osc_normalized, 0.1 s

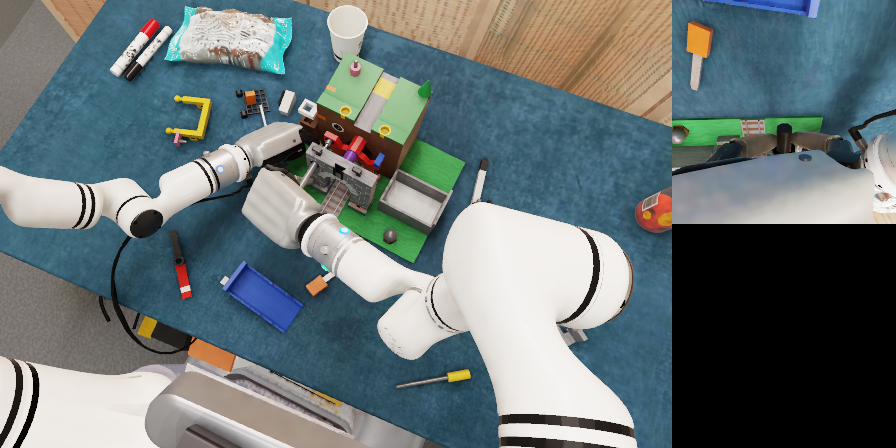R 313 117 99, 27 3 -96, 9 99 6, 13, tips -4 78 123, -2 117 129, -9 86 77, -27 86 72, -46 90 69. L 416 116 33, -8 -76 -64, 99 -11 0, 21, tips -2 73 134, 0 119 140, 10 86 85, 28 87 81, 46 93 78. Camera 132 -46 767, 28 11 -95, 39 -92 0

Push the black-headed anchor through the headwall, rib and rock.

[0.011, 0.001, 0.000, 0.000, 0.000, 0.000, 1.00, 0.000, 0.000, 0.000, 0.000, 0.000, 0.000, 0.000, 0.000, 0.000, 0.000, 0.000, 0.000, 0.000, 0.000, 0.000, 0.000, 0.000, 0.000, 0.000, 0.000, 0.000, 1.00, 0.000, 0.000, 0.000, 0.000, 0.000, 0.000, 0.000, 0.000, 0.000, 0.000, 0.000, 0.000, 0.000, 0.000, 0.000]
